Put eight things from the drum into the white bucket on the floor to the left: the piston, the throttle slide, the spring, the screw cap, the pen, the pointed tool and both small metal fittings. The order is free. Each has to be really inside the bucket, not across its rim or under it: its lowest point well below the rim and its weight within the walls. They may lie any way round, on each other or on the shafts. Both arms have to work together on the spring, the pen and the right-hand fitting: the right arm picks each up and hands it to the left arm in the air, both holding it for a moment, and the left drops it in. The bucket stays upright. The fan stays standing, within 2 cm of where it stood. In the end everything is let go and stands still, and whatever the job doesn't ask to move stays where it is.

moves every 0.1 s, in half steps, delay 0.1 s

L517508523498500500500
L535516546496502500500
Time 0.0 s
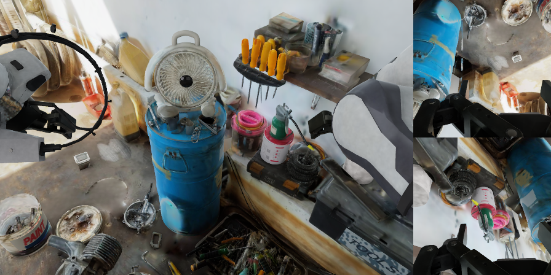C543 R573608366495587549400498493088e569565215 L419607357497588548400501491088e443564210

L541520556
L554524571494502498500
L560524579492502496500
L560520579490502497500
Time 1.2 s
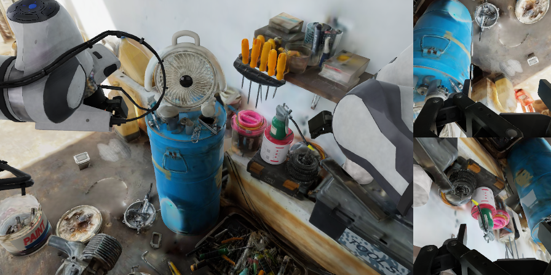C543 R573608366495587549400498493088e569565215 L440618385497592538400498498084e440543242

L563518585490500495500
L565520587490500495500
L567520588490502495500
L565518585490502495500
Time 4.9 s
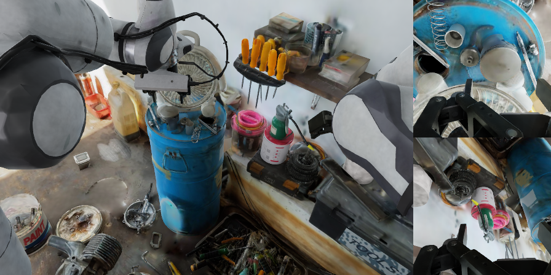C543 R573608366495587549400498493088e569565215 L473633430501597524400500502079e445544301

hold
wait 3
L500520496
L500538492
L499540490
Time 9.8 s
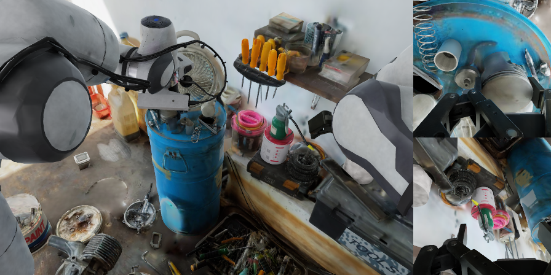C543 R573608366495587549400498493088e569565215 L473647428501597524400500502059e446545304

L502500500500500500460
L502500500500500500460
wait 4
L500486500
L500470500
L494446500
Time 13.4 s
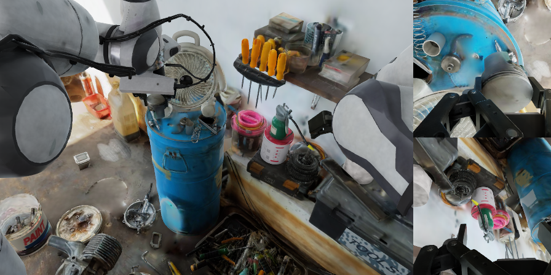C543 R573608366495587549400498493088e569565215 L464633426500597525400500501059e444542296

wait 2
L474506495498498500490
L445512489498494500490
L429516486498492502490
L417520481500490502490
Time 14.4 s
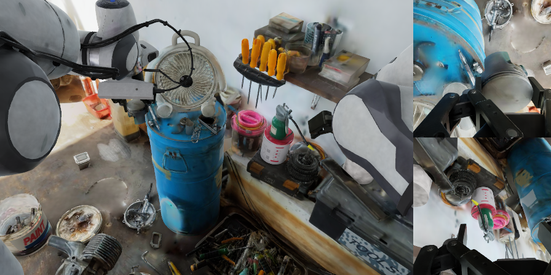C543 R573608366495587549400498493088e569565215 L445638422497598522400499493059e441541294

L413528481504486502490
L413528481504486502490
L413530483504486502490
L413530483502486504490
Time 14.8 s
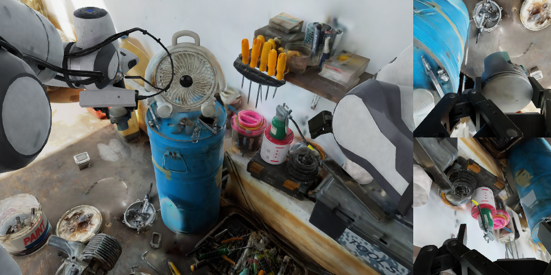C543 R573608366495587549400498493088e569565215 L432642419495597522401498485059e439541292

L413532483502484504490
L413534483502484504490
L413534487504484506490
L411538487504482506490
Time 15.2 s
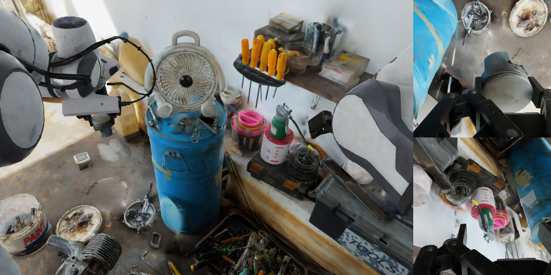C543 R573608366495587549400498493088e569565215 L419647416493598521403498477059e437541292

L409542489502482508490
L409546491502482508490
L410550495502482508490
L408554497501480510490
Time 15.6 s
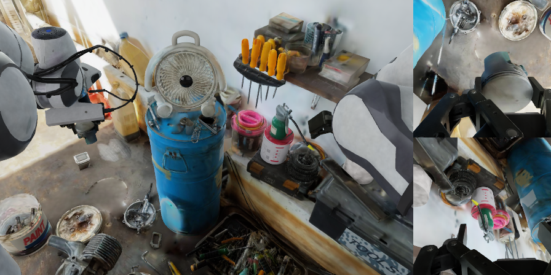C543 R573608366495587549400498493088e569565215 L406651412492597521405499468059e435541293

L408556499501480510490
L408558499501478510490
L408560501501478510490
L410560501501478510490
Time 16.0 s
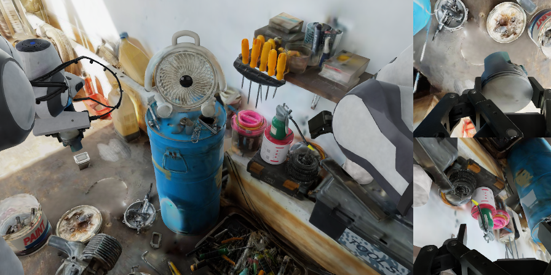C543 R573608366495587549400498493088e569565215 L393658409488597519409497459059e432542296

L410562501501480510490
L410562501501480510490
L410562503501480510490
L410564503501480510490
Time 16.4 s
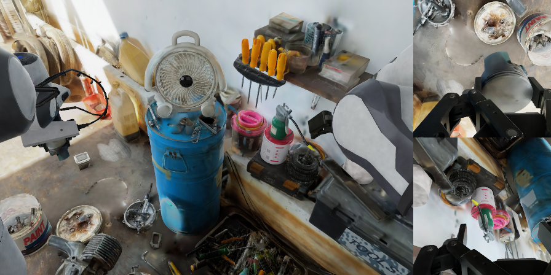C543 R573608366495587549400498493088e569565215 L381666407485597518413496451059e429545301

L408564507501480510490
L408564509501480510490
L408566509499482510490
L408568509499482510490
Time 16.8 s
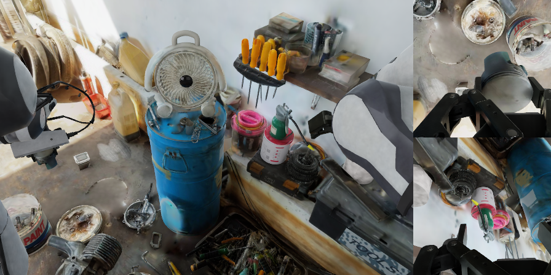C543 R573608366495587549400498493088e569565215 L370674404483597516418495443059e425548307

L410568511500482508490
L410570511500482508490
L410574511500482508490
L414574511500482508490
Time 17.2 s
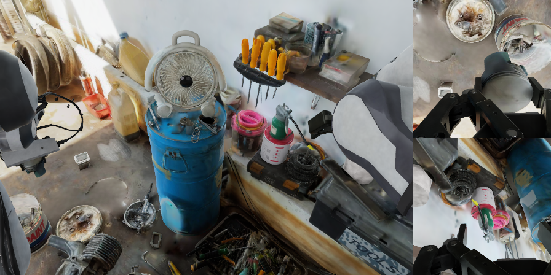C543 R573608366495587549400498493088e569565215 L358683402480597514423493437059e421553313

L414576511500484508490
L416576511500484506490
L416576511502484506490
L416578511502486506490
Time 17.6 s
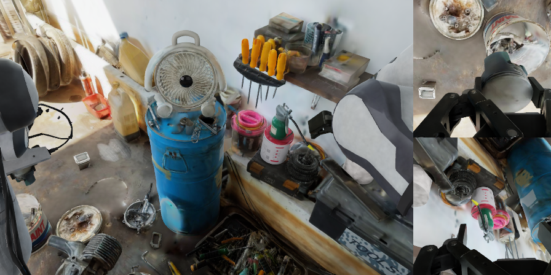C543 R573608366495587549400498493088e569565215 L347692400477597512427491432059e416559319

L416580511502488506490
L418580511502492504490
L419582513502494504490
L423582512
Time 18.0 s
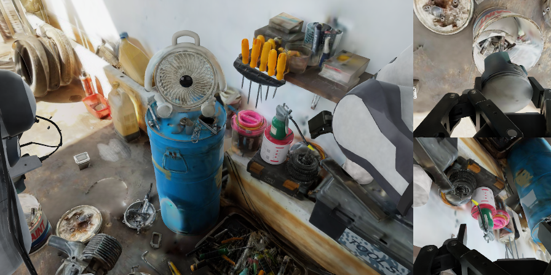C543 R573608366495587549400498493088e569565215 L336701398476597510432491427059e409566324

L429578514
L445564515
L455558517
L463552518
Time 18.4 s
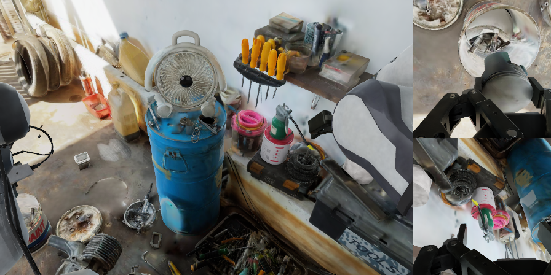C543 R573608366495587549400498493088e569565215 L327709397476596510433491427059e403574327

L469546518
L471544516
L475540515
L477536515
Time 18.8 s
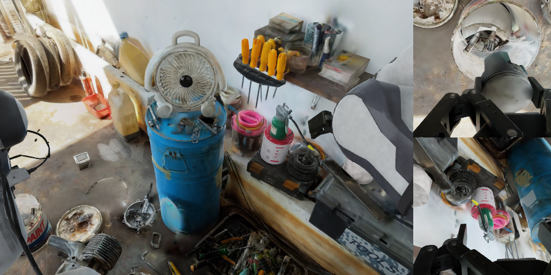C543 R573608366495587549400498493088e569565215 L323713397476596510433491427059e400578328

L479534515
L481534515
L481534513
L485532513
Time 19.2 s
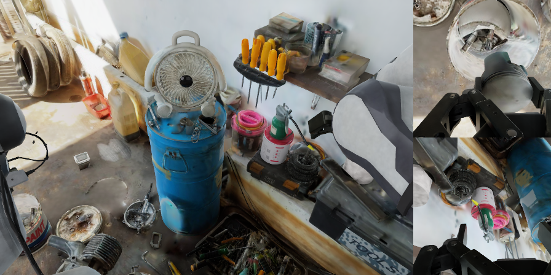C543 R573608366495587549400498493088e569565215 L321716397476596510433491427059e399580328

L489528515
L491524515
L493520514
L495518514
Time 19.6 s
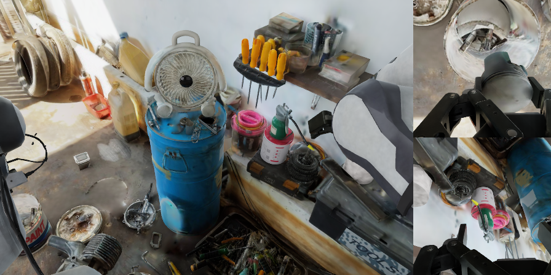C543 R573608366495587549400498493088e569565215 L320717397476596510433491427059e398581329

L495518514
L495520514
L497520512
L497520512
L497520512
L495520512
L495520512
L497518510
L497514510
L497512510
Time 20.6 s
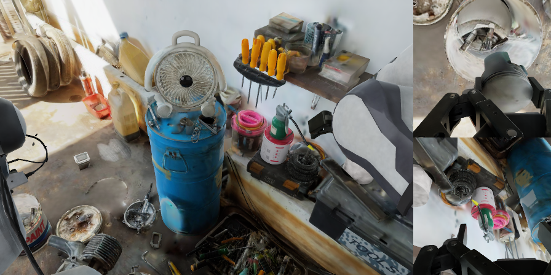C543 R573608366495587549400498493088e569565215 L320718398475596511432491427059e398582329

L496510508
L496512508
L496512508
L496512508
L496512508
L496512508
L496510508
L498508506
L498504504
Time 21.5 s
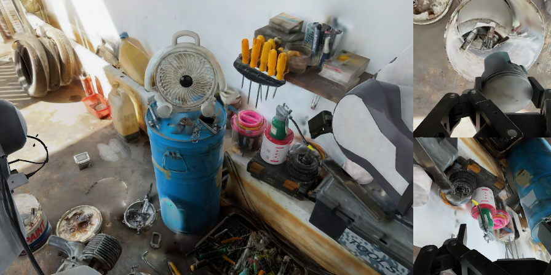C543 R573608366495587549400498493088e569565215 L320719398475596511432491427059e397583329

hold
hold
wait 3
L506528492495498490490
L511556483489494481490
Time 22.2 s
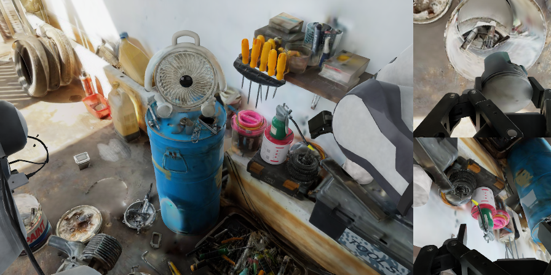C543 R573608366495587549400498493088e569565215 L320720399475596511432491427059e396585330

L509558483489494481490
L505570484487492475490
L505578484484488469490
L507586484482486463490
